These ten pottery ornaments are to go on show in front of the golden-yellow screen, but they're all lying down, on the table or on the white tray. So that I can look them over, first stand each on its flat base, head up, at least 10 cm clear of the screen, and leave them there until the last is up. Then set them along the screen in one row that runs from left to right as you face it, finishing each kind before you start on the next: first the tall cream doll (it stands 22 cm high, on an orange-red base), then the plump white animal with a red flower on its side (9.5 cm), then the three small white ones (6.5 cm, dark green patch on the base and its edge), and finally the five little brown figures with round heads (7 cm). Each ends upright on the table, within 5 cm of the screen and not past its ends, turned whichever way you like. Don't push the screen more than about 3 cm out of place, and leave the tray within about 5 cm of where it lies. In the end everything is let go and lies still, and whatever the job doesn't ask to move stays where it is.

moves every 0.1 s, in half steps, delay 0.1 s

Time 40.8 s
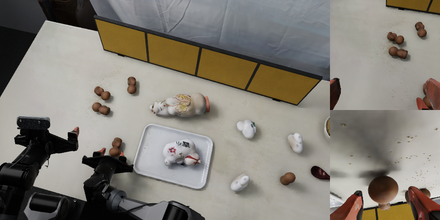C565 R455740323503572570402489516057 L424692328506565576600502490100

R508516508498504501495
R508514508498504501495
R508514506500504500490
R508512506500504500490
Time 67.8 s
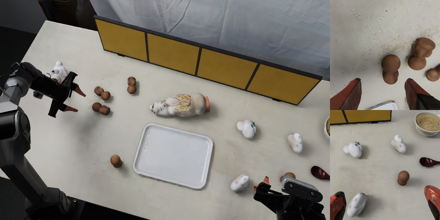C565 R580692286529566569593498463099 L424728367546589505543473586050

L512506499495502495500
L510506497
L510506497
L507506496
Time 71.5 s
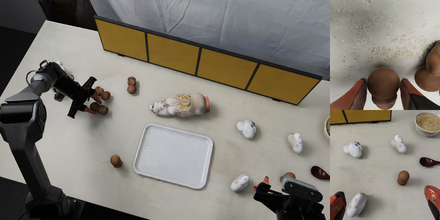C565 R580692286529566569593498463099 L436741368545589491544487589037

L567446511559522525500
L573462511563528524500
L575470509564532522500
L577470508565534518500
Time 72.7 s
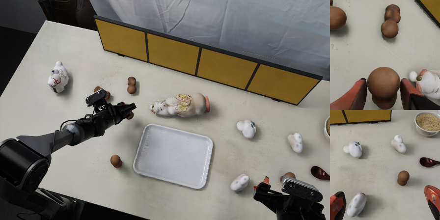C565 R580692286529566569593498463099 L463729360525573563588456516037

L432484473548502555500
L420482472543500559500
L423484477538496554500
L428488480532496547500
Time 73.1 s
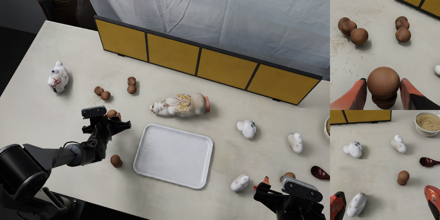C565 R580692286529566569593498463099 L453729354508561579599484503037

L454502490521496530500
L474520497511496516500
L490522503505496505500
L501518504
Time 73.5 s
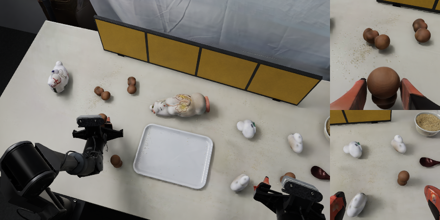C565 R580692286529566569593498463099 L445731351497553585600502503037

L504514505
L503512503
L501512504
L501512504
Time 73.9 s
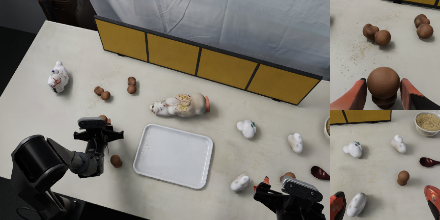C565 R580692286529566569593498463099 L445734351496552585600502503037

L501510504
L501506504
L501502504
L501500504
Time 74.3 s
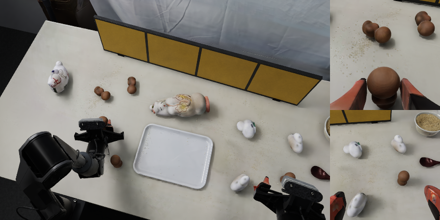C565 R580692286529566569593498463099 L445736351496552585600502503037

L501498504501498498532
L501498504501498498532
L501498504502498499520
L501498504
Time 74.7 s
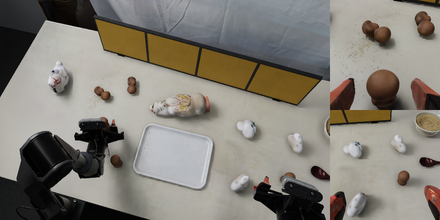C565 R580692286529566569593498463099 L445736351497552585600502503065

hold
hold
hold
hold
hold
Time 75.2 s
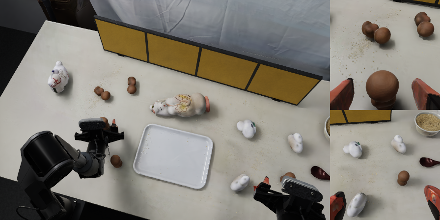C565 R580692286529566569593498463099 L445736351497551586600502503067

hold
hold
hold
L499476490502500501500
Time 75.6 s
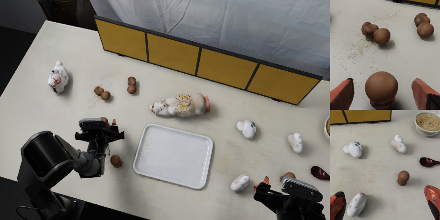C565 R580692286529566569593498463099 L445735352496551586600502503067

L499452482503498503500
L504434470498498501500
L508432461492500500500
L541442497481504493500
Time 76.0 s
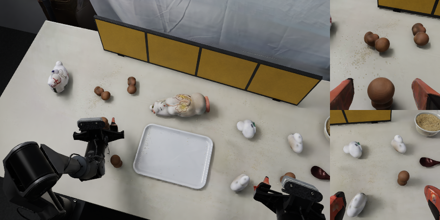C565 R580692286529566569593498463099 L446727349495549587600502504067

L570450537476508488500
L588472586477512484495
L588488617483516484495
L565534617484514486490
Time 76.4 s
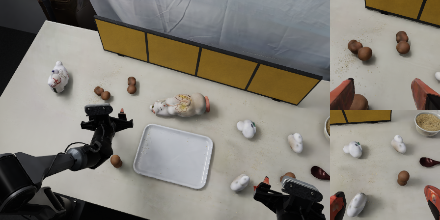C565 R580692286529566569593498463099 L455720354500557582600497503066

L546568608483514490492
L525576576484510494500
L515568554486508494500
L508538529491506496500
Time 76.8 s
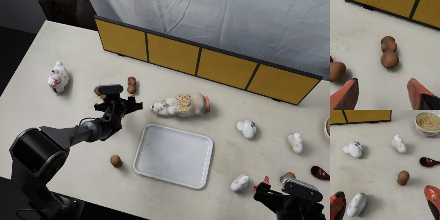C565 R580692286529566569593498463099 L463728372507564577600491499056

L504516514495504497500
L503502503
hold
hold
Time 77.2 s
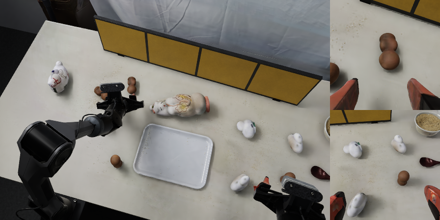C565 R580692286529566569593498463099 L464733376509566574599489498056

L509516525502498499500
L515532546504494501500
L514542558504490501500
L510538559506490500500
L504530553506492500500
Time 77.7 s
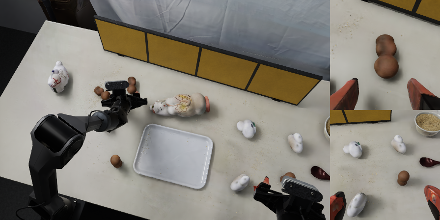C565 R580692286529566569593498463099 L467738381508566574599489499056

L501526548504494501500
L498518538504496501500
L496514532
L497506519
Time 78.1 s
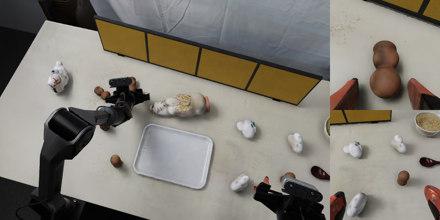C565 R580692286529566569593498463099 L468744389505566575599490503056

L497500513
L496494507502498499495
L495494505502498499495
L495494505502498501490
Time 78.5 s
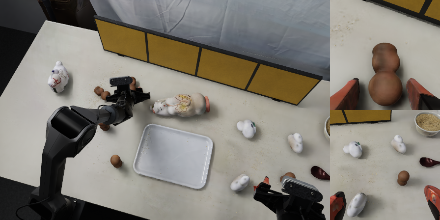C565 R580692286529566569593498463099 L468745390505565576599490503053

L495494505502498499490
L497494503502498499490
L497496503502498499490
L496498501502498499490
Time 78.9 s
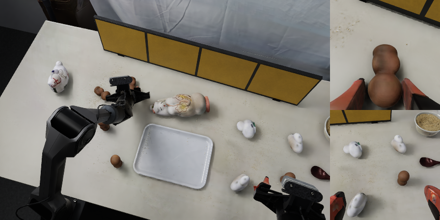C565 R580692286529566569593498463099 L468745390505565576599490503041

L498498501502500499490
L498498501500500500495
L500500500501500502495
L499500498501500502495
